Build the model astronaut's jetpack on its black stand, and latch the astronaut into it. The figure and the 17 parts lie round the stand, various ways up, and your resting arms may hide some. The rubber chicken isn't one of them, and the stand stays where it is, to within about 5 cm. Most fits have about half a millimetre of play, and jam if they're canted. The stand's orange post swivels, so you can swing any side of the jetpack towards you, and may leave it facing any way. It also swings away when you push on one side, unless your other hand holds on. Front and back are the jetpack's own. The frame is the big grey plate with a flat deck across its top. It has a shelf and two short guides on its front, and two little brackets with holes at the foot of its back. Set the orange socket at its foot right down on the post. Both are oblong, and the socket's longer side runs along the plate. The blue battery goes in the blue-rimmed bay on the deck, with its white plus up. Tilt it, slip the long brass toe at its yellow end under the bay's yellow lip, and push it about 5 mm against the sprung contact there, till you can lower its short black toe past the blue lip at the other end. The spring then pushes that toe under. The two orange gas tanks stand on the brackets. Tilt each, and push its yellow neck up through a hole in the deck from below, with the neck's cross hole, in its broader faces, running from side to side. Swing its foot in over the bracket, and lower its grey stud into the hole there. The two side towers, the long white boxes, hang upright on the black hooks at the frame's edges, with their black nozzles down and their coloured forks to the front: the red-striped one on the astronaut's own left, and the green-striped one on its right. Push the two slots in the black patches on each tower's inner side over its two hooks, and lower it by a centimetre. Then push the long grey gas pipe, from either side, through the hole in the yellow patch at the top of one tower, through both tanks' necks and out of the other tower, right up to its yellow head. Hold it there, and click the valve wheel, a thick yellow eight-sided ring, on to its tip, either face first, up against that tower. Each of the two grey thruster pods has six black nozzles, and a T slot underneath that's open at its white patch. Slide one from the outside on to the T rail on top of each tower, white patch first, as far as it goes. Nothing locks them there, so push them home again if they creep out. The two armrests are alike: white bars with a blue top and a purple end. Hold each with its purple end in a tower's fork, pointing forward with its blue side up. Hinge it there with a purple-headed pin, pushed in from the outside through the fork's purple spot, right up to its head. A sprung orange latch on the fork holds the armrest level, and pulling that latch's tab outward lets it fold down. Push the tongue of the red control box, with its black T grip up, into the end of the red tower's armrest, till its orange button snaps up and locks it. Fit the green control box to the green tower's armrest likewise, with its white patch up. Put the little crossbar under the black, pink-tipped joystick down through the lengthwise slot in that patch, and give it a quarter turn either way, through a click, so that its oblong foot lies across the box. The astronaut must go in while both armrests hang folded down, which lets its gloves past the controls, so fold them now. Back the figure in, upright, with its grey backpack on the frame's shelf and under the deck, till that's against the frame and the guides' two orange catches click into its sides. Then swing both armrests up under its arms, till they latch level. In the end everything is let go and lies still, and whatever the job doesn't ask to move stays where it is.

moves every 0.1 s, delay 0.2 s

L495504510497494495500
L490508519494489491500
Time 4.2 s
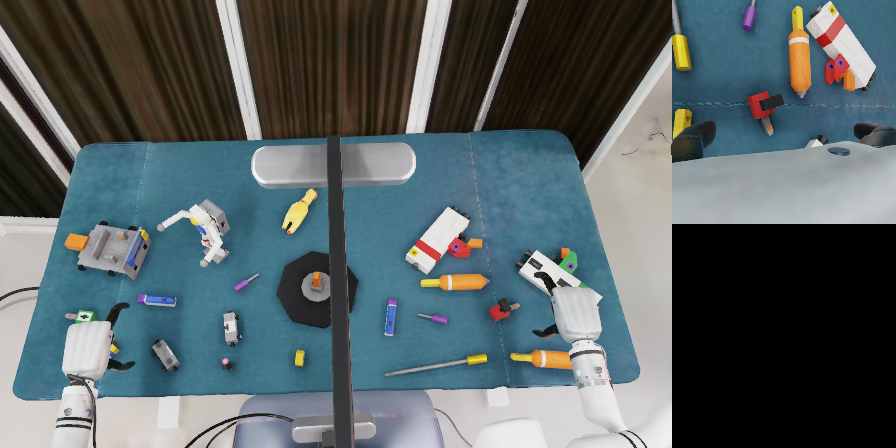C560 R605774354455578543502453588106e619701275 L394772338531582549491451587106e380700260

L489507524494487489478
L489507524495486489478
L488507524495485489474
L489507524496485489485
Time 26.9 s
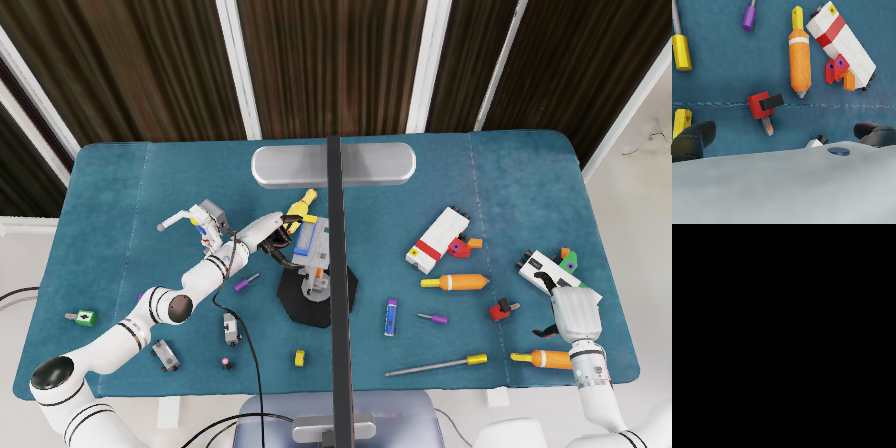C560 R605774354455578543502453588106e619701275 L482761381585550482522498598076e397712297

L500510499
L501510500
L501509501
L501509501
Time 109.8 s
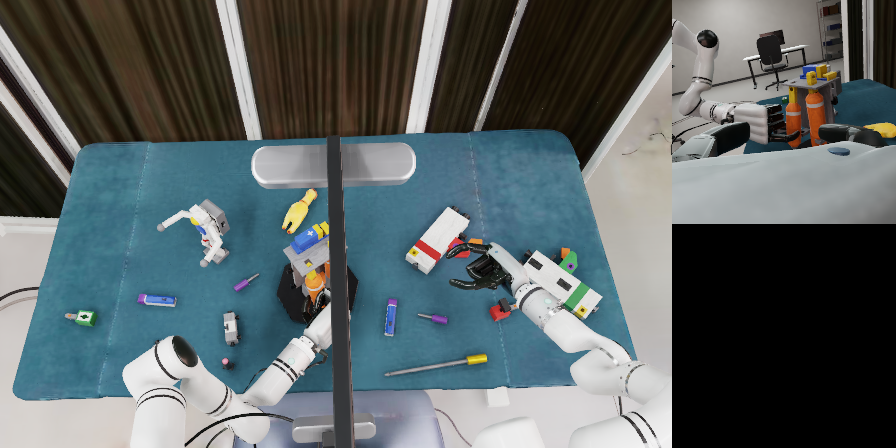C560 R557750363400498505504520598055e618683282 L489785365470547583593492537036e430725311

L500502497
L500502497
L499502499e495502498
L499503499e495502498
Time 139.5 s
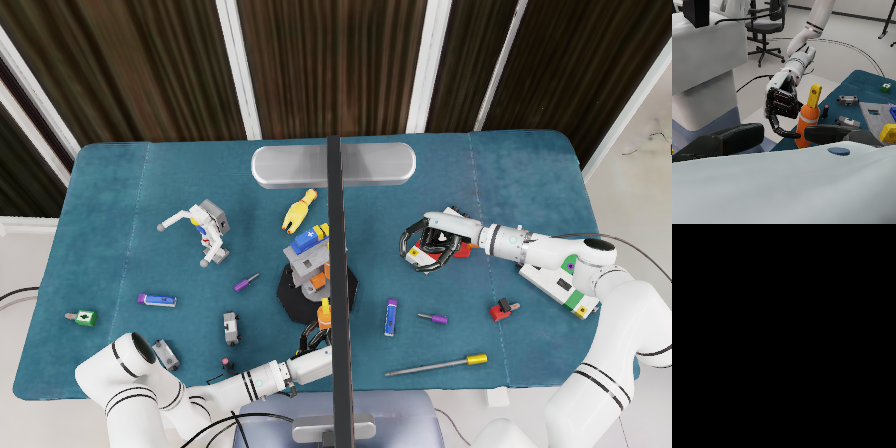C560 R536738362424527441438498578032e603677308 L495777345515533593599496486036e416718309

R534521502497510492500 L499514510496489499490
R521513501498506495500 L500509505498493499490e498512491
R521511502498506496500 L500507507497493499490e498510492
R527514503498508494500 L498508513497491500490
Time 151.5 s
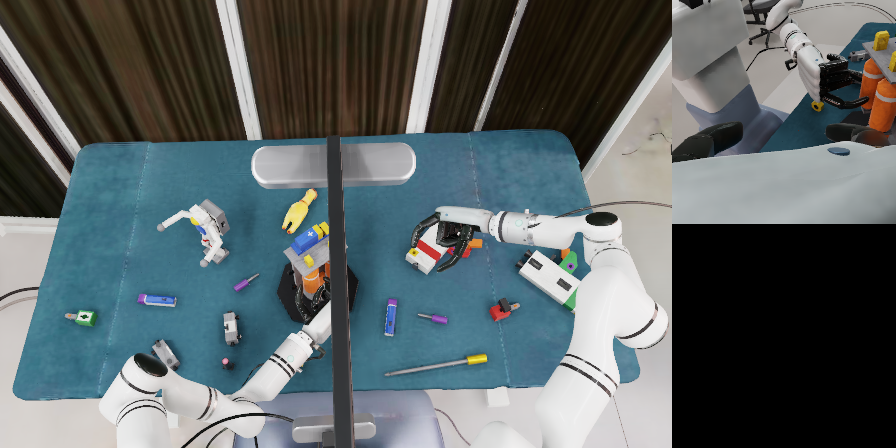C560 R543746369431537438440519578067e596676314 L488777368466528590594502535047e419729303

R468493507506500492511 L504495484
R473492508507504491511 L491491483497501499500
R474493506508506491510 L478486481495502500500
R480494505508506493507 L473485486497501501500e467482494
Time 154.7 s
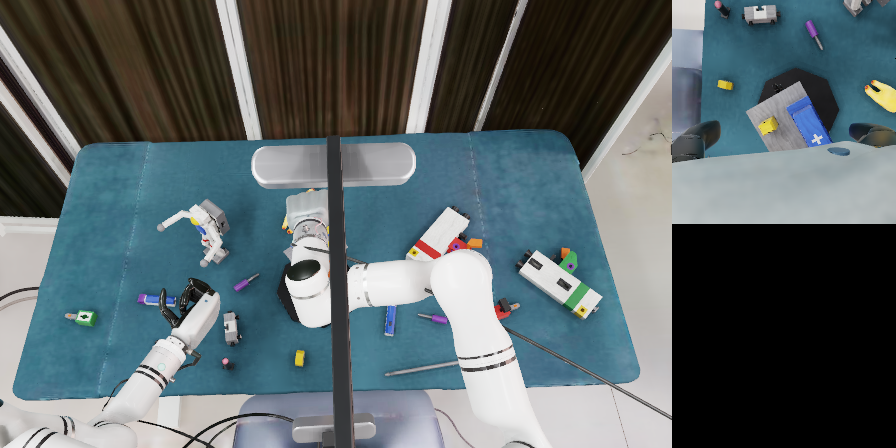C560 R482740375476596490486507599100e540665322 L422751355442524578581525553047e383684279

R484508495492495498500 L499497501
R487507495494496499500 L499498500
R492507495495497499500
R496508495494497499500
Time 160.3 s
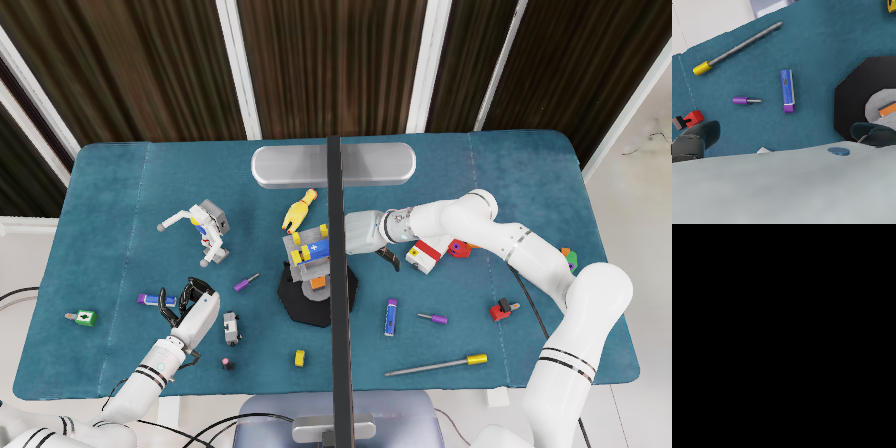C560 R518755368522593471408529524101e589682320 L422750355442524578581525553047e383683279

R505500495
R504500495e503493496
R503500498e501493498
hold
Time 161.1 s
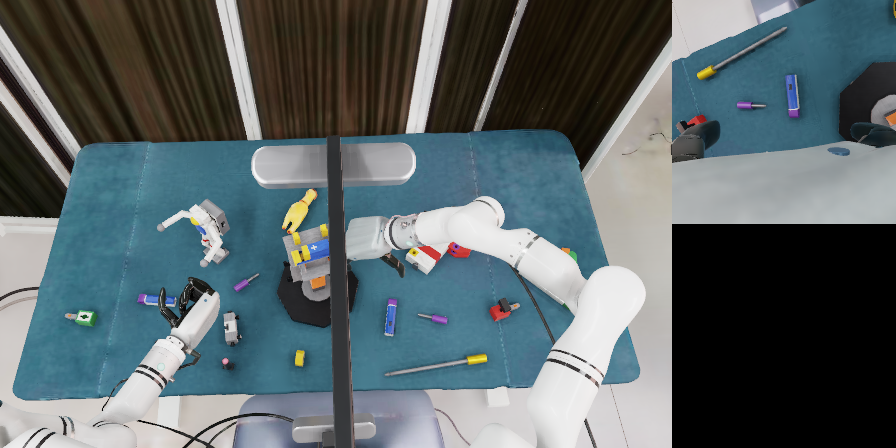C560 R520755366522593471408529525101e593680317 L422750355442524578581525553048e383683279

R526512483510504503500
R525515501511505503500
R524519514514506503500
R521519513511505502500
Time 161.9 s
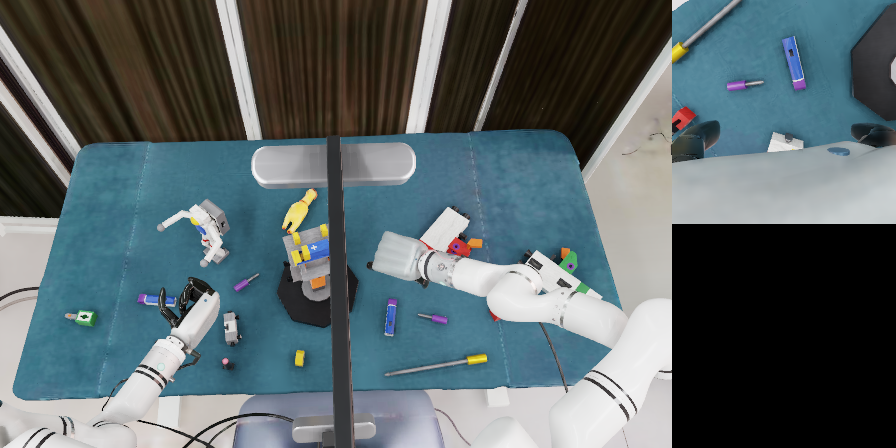C560 R534765368512599499409511541101e606681305 L422750355442524578581525553048e383683279

R514518523512506500500e490505514
R515517524510507501500
R513518523509505500495
R515521523509505499495
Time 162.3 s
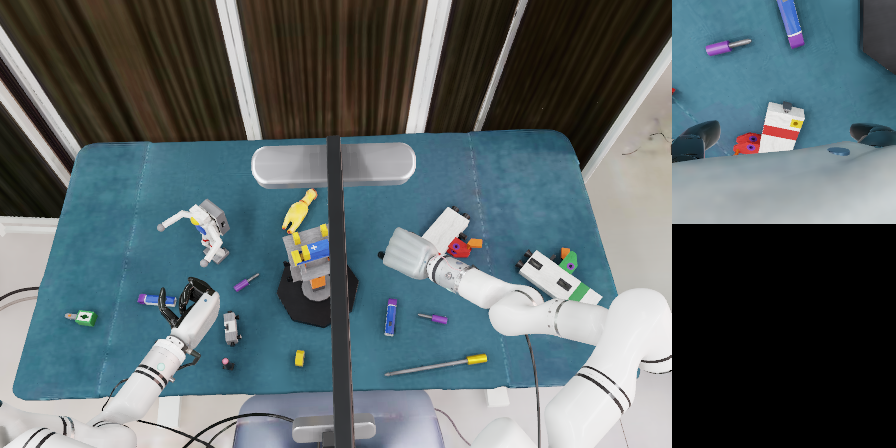C560 R540772377512598516412503546101e604684307 L422750355442524578581525553048e383683279

R515522524510505498500
R509515513506503499500
R508515512504503499500
R514519520505505497500
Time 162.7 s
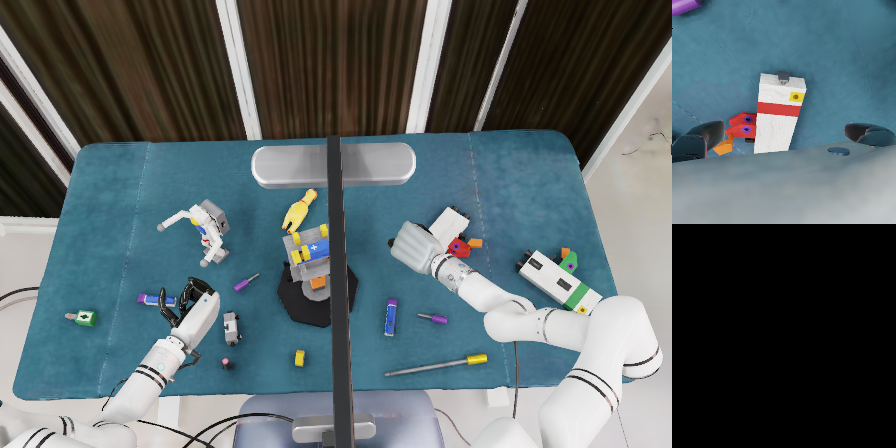C560 R545779387515595529415498552094e603695309 L422750355442524578581525553048e383683279

R516524522506506496500
R508516512503503498500
R506516510502503497500
R510519513503504496500
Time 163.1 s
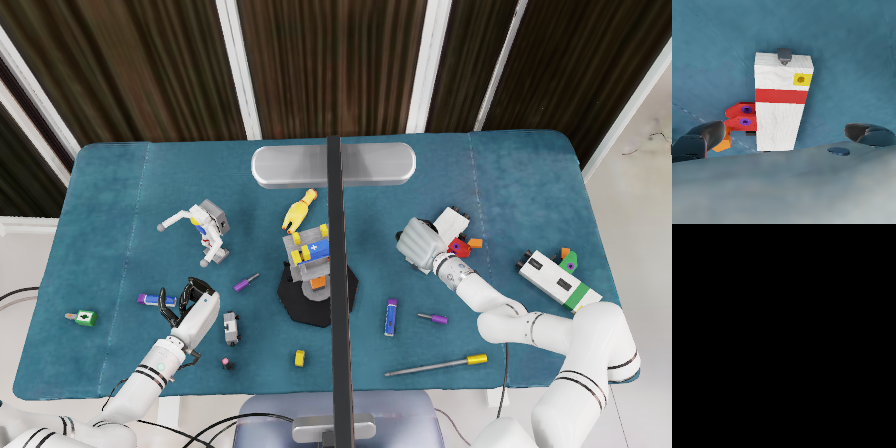C560 R550786395521592534418497558094e600704310 L422750355442524578581525553048e383683279

R509521511502504497500
R506517509502503497500
R504512507502502498500
R503511504501502498500
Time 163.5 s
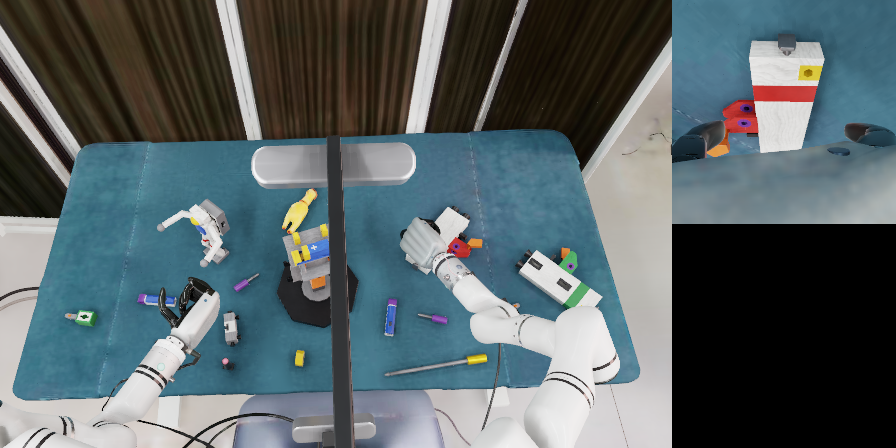C560 R555793400527589536421499562094e596711311 L422750355442524578581525553048e383683279

R503509504
R501508503
R502507503500501498500
R501507502
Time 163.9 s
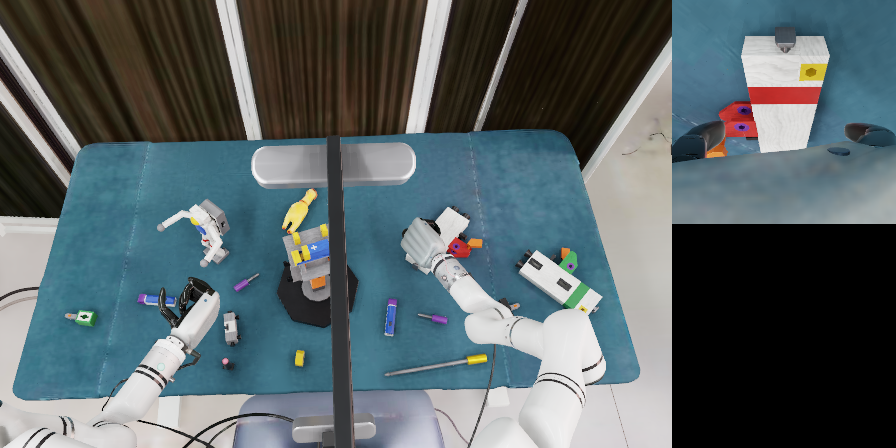C560 R556797402530588537423500564094e593715311 L422750355442524578581525553048e383683279

R500507502500501500500
R502506503501501499500
R500505501
R499502500
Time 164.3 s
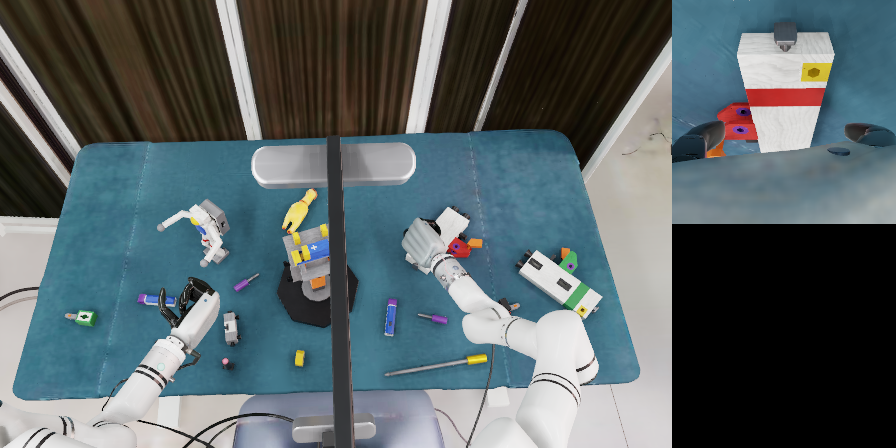C560 R557799403533587537424501565094e591717312 L422750355442524578581525553048e383683279

hold
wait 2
R502508503
R504513505
R503512503
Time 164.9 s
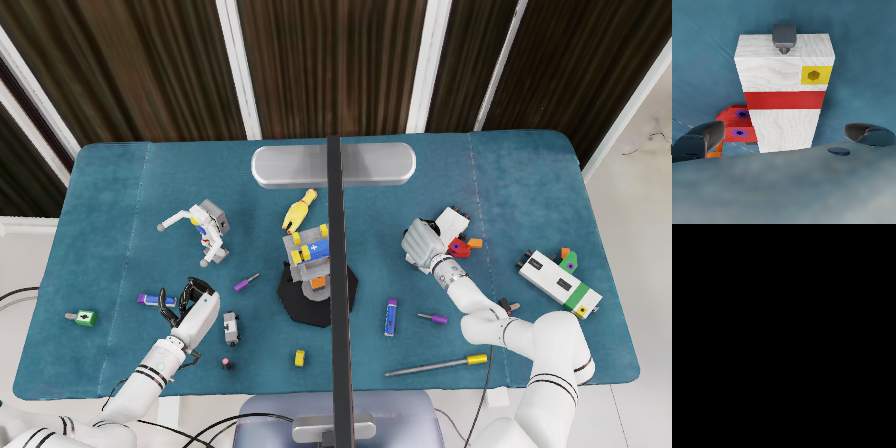C560 R558801404533587537424501565094e590719312 L422750355442524578581525553048e383683279

R501510503
R502509504
R501508503
R500504501
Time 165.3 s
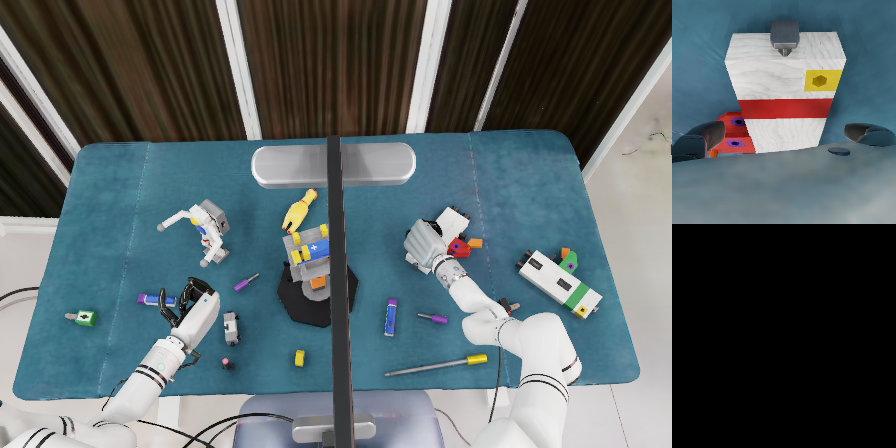C560 R559805406533587537425501566094e586722312 L422750355442524578581525553048e383683279

R500504501
R501506502
R501507502
R501507502
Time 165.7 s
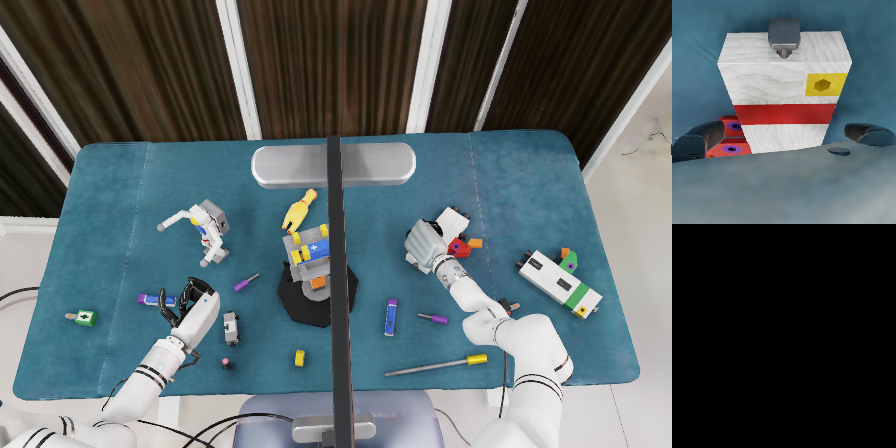C560 R560807407533587537424501565094e584724312 L422750355442524578581525553048e383683279

R500504501500500499460
R499502500500499499460
R498501499499500500460
R499501499500500499460
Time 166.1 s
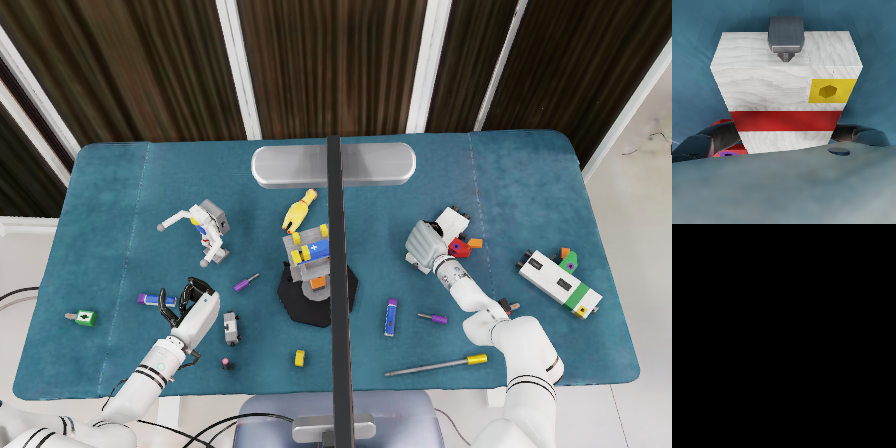C560 R561809408534586537424501565067e581726312 L422750355442524578581525553048e383683279

R499501499499500501460
R500501499500500501460
hold
hold
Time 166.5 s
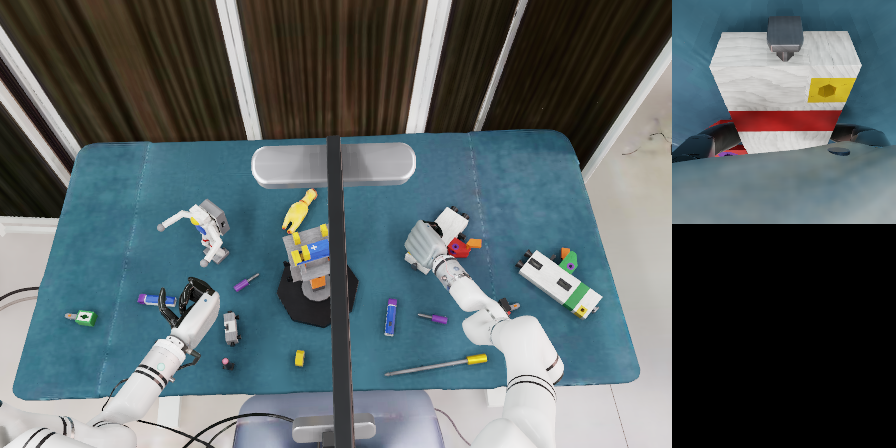C560 R560809408533587537424501565065e581726312 L422750355442524578581525553048e383683279

hold
hold
R500490500
R500479500
R501468502499504508490
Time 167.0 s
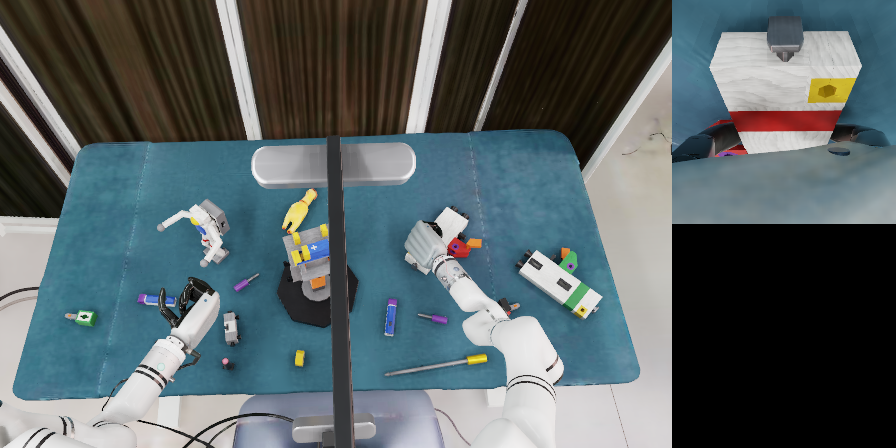C560 R560809407534586537424502565065e582725312 L422750355442524578581525553048e383683279

R501466503497507516490
R497467501497507518490
R494469500497507517490
R489472498496506518490
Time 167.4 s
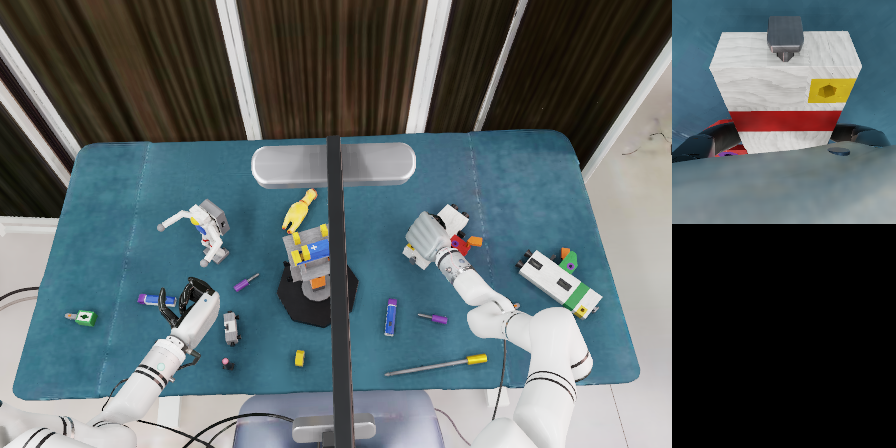C560 R558798406523592532427494568065e590716313 L422750355442524578581525553048e383683279

R487473497495505518490
R485476496495505517490
R483477496494505518490
R481479495493505518490
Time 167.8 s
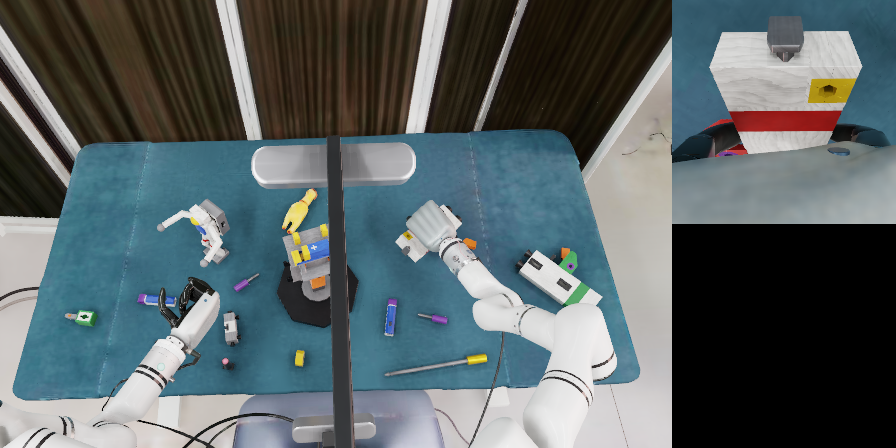C560 R553789404501597523436483575065e596710312 L422750355442524578581525553048e383683279

R482480496494504517490
R481481495493504518490
R481482495493503516490
R480481495492503516490
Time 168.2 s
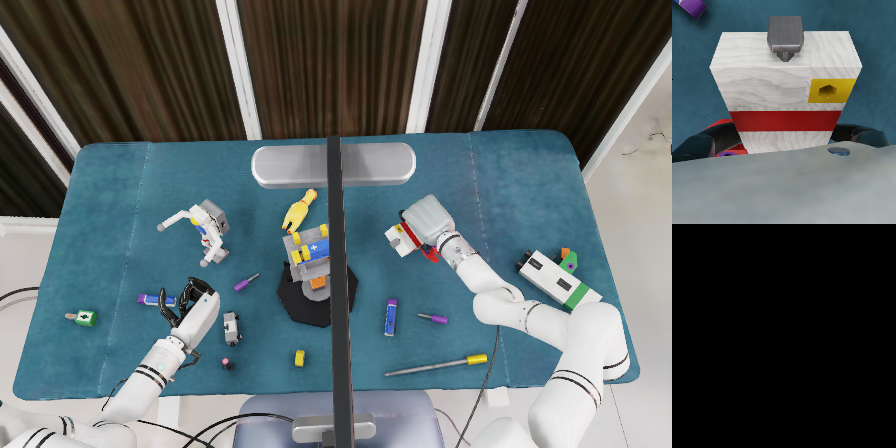C560 R544781400476596511446477581065e599705311 L422750355442524578581525553048e383683279

R479482494491503516490
R479482495491504516490
R478483495490503516490
R477483495490503516490
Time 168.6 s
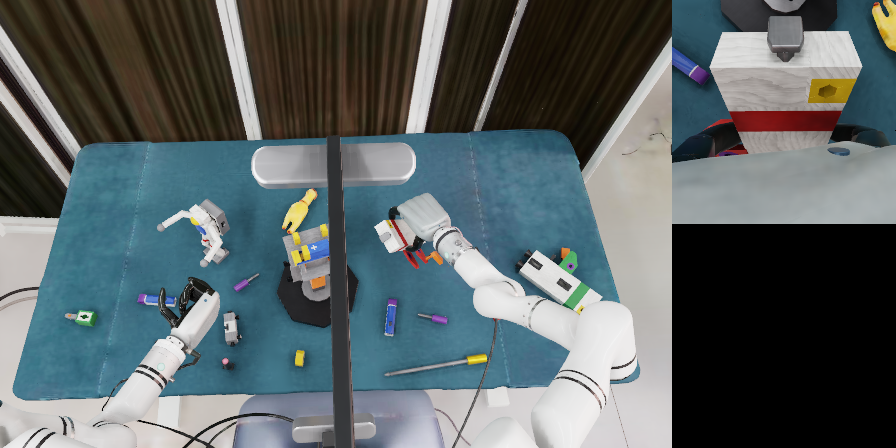C560 R536775397455589500455478587065e601703310 L422750355442524578581525553048e383683279

R477483495490502515490
R475485494489502516490
R476486495489502515490
R485492497493501509490e497496505
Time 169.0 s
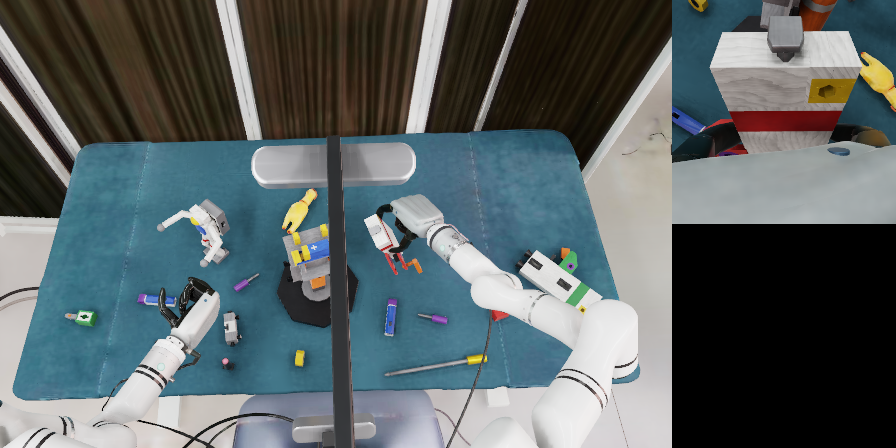C560 R526770393436576488463484592065e601701310 L422750355442524578581525553048e383683279

R487493499494501507490e496496505
R487494499494501506490
R485493498493501508490
R489495499495500505490
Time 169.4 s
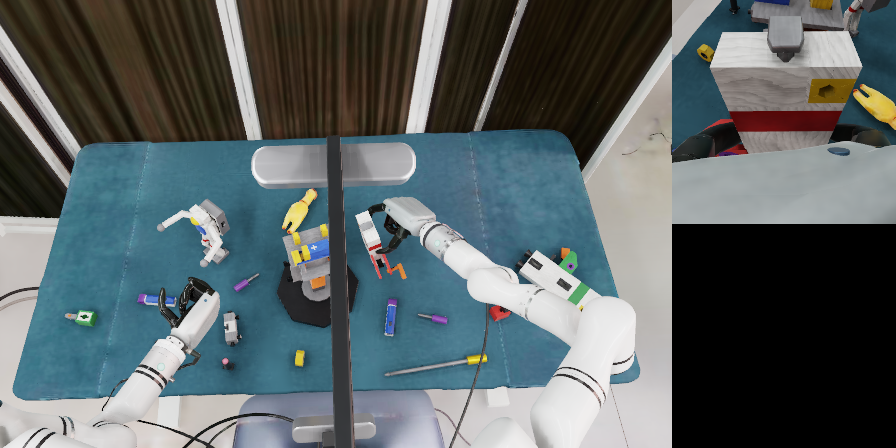C560 R520767391426564480467491594065e599701312 L422750355442524578581525553048e383683279

R491496500496501504490
R492496500497501504490
R493497500497500504490
R493497500496501504490
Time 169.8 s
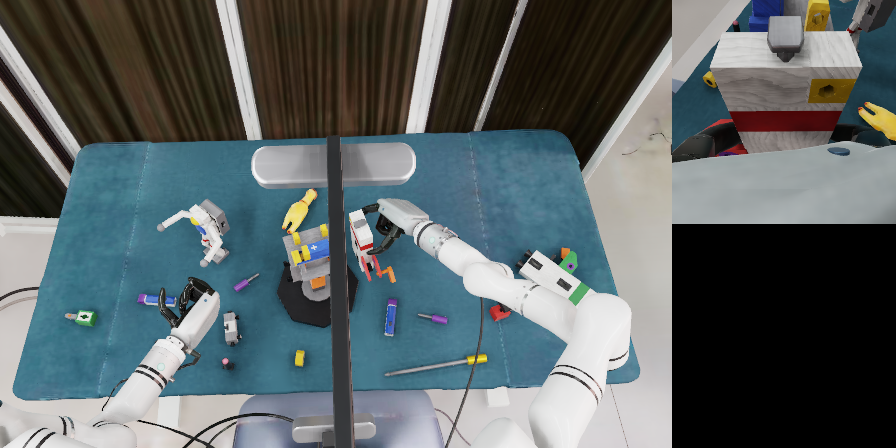C560 R515766389422557475468497595065e598701313 L422750355442524578581525553048e383683279

R493498500496501504490
R493497500497500503490
R495497501498501502490
R498498502
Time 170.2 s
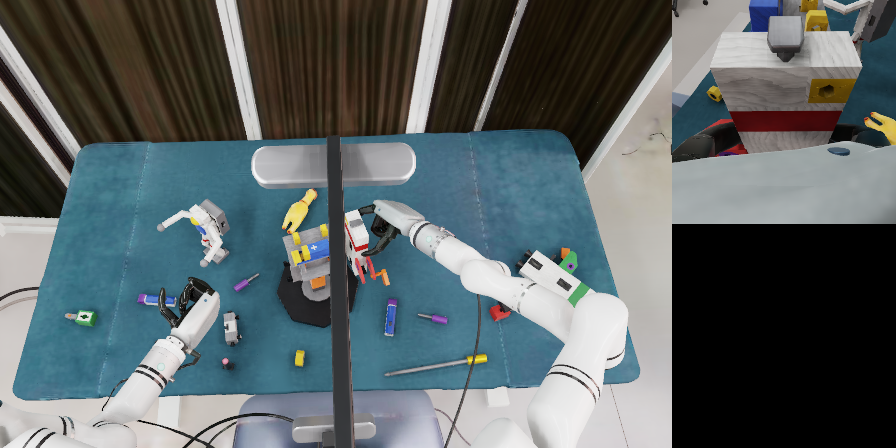C560 R512766388419552472468501595065e597702314 L422750355442524578581525553048e383683279

R500498503
R500498503
R500497503
R500497502
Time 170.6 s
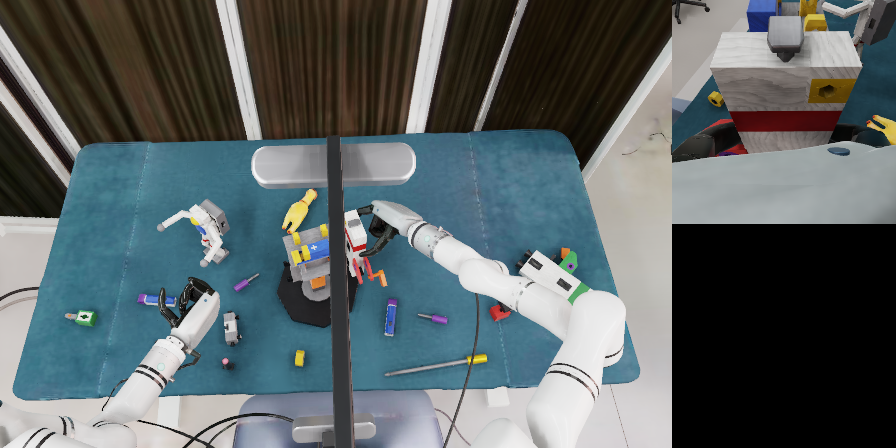C560 R512766388418550472468502595065e597701314 L422750355442524578581525553048e383683279

R500498501
hold
Re501504498
Re501504498
